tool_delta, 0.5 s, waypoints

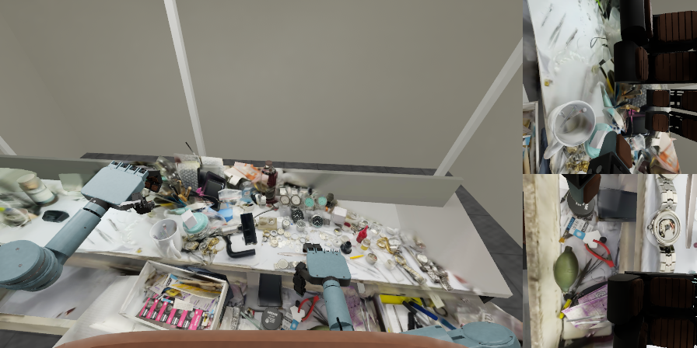R 146 687 323, -12 97 -22, -50 -25 -83, 131, tips -77 -47 122, -119 -194 101, -94 -207 96, -14 -82 62, 5 -92 53. L -328 447 453, -3 97 25, -11 -25 96, 36, tips -73 78 104, -75 122 111, -53 135 111, -12 83 62, 8 92 53. Base. Camera 698, 0 63 78, 100 1 0

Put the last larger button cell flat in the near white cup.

R500499505505497499499t500500500m500501501r500500500l500500500 L500500500500500500501t500500500i500499500r500500500 B500500500
